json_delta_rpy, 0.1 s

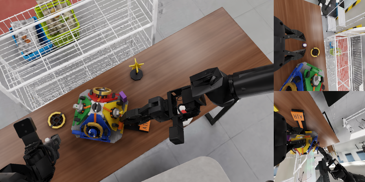R 393 -43 126, 31 80 -51, 41 38 83, 16. L 476 222 107, 50 -4 -86, -9 -100 0, 38. Camera 152 51 1089, 31 -18 -93, -51 -86 0

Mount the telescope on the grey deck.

{"right": {"position": {"x": -0.5, "y": -11.1, "z": 7.1}, "rotation": {"roll": -0.5, "pitch": 0.0, "yaw": -0.5}}, "left": {"position": {"x": 0.8, "y": 0.0, "z": 2.3}, "rotation": {"roll": -0.1, "pitch": -0.2, "yaw": -0.1}, "grip": 0.00}}
